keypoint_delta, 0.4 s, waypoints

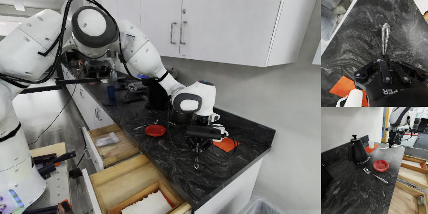R 182 482 613, 0 100 -1, -98 0 22, 11. Camera 725, 1 37 93, 100 -2 0

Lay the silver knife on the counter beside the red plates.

R494490499489500503509500498
